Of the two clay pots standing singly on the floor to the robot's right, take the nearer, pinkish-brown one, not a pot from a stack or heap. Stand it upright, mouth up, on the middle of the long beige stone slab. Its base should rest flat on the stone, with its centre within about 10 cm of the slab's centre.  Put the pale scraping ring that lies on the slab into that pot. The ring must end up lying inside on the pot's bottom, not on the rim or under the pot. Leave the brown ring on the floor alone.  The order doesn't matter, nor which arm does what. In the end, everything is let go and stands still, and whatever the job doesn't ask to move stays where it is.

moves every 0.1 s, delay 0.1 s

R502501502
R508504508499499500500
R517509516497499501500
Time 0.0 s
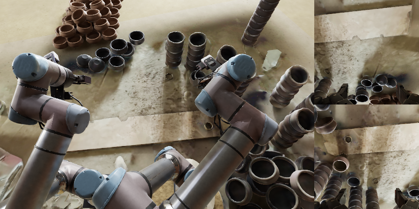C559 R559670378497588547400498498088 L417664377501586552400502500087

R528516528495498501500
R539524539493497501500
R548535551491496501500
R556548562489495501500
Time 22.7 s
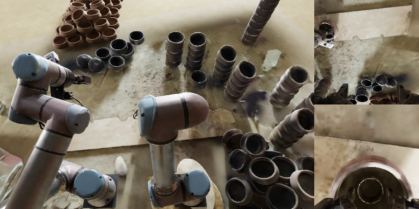C559 R494792383500600500403500477062 L417664377501586552400502500087

R500465499
R500446500
R500429500500500500515
R500416501500500500515
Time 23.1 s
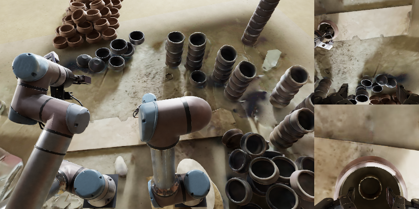C559 R494786383500600500403500477061 L417664377501586552400502500087

R500415500500500500527
R500418500500500500526
R500439499500500500512
R500458499500500500511
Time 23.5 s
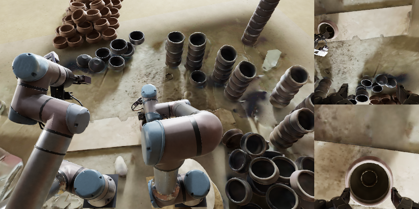C559 R494767383500600500403500477082 L417664377501586552400502500087

R500476499
R500487500
R500493500
R500496500
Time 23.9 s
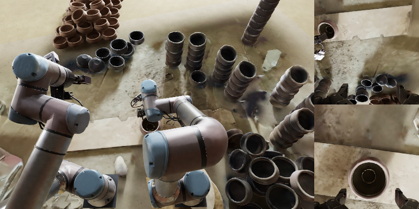C559 R494759383501600500403500477088 L417664377501586552400502500087

R500497500
hold
hold
hold
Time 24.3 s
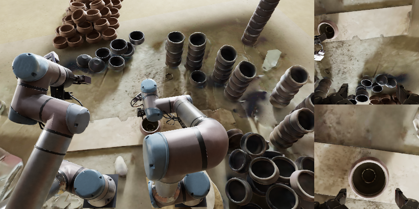C559 R494758383500600500403500477088 L417664377501586552400502500087

hold
hold
hold
hold
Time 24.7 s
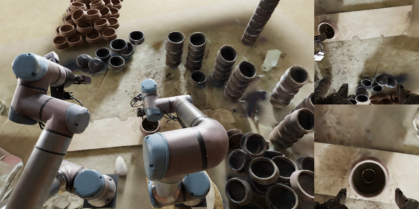C559 R494758383500600500403500477088 L417664377501586552400502500087

hold
hold
hold
hold
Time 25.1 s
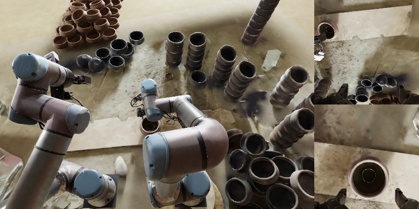C559 R494758383500600500403500477088 L417664377501586552400502500087

hold
hold
hold
hold
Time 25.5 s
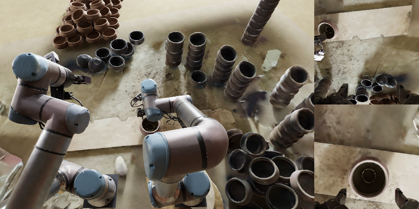C559 R494758383500600500403500477088 L417664377501586552400502500087

done
